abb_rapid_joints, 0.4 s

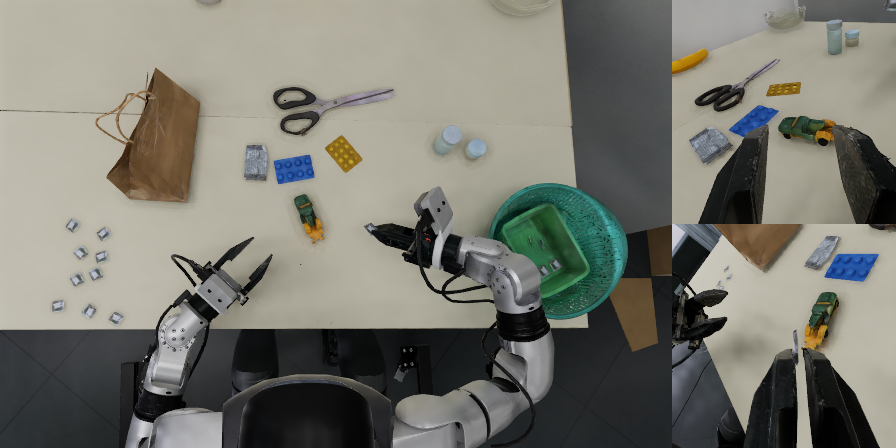R joints -30 -61 2 -8 84 67 30, 272 -110 140, 31 84 -45, 63 -53 -57, 3. L joints 15 29 -2 -34 -13 5 -30, 243 83 103, 74 -66 -11, -67 -72 -17, 35. Camera 163 4 855, 17 -6 -98, 0 -100 6
T_ROB_R: MoveAbsJ [-30.2,-61.2,1.7,-8.0,84.1,67.2,29.8], vmax, fine, tool0;
T_ROB_R: g_MoveTo 3.1;
T_ROB_L: MoveAbsJ [14.7,28.6,-2.4,-34.0,-12.8,5.3,-30.2], vmax, fine, tool0;
T_ROB_L: g_MoveTo 34.7;

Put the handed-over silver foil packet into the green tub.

T_ROB_R: MoveAbsJ [0.2,-76.3,-29.2,-14.8,73.7,59.9,35.0], vmax, fine, tool0;
T_ROB_R: g_MoveTo 0.0;
T_ROB_L: MoveAbsJ [23.8,43.3,24.2,-16.7,-30.8,4.8,-50.7], vmax, fine, tool0;
T_ROB_L: g_MoveTo 35.3;
